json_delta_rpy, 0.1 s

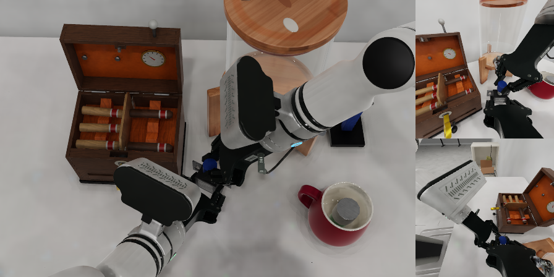R 377 -9 131, 3 54 -84, 100 -6 0, 20. L 365 0 79, 65 -39 -65, -51 -86 0, 36. Camera 111 6 768, 44 -2 -90, -4 -100 0

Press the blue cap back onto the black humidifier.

{"right": {"position": {"x": 0.0, "y": -0.2, "z": -2.8}, "grip": 0.07}, "left": {"grip": 0.25}}
